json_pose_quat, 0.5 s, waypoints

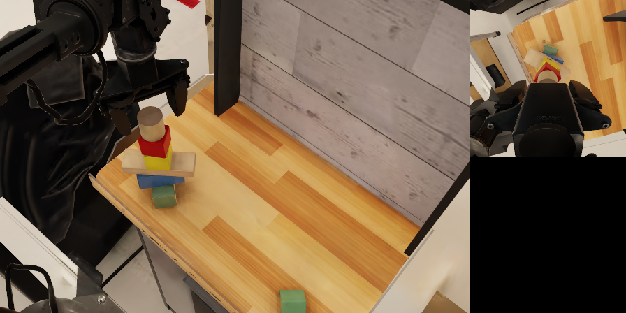R 234 97 170, -1 0 -100, 92 -38 -1, 51. Camera 33 -195 597, 42 36 -83, 65 -76 0
{"arm": {"position": [0.234, 0.097, 0.170], "rotation": [0.005, -0.832, -0.555, 0.004], "gripper": 0.051}}

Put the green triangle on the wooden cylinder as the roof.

{"arm": {"position": [0.229, 0.036, 0.181], "rotation": [0.005, -0.864, -0.504, 0.003], "gripper": 0.052}}
